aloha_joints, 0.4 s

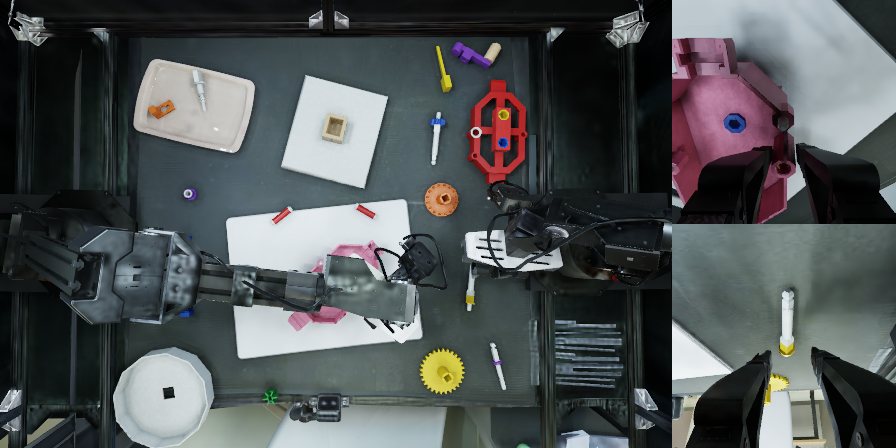R joints -12 -21 63 30 52 66, -56 -287 57, -39 6 -92, -12 -99 -1, 30. L joints -6 49 -44 -9 90 -50, -102 -54 63, -15 13 -98, -74 -67 2, 20. Camera 15 -8 701, 3 -1 -100, 0 -100 1
[-0.107, 0.857, -0.766, -0.154, 1.573, -0.875, 0.32, -0.209, -0.368, 1.099, 0.530, 0.908, 1.150, 0.48]

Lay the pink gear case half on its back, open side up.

[-0.106, 0.869, -0.736, -0.153, 1.530, -0.868, 0.00, -0.156, -0.253, 1.139, 0.624, 0.762, 1.094, 0.46]
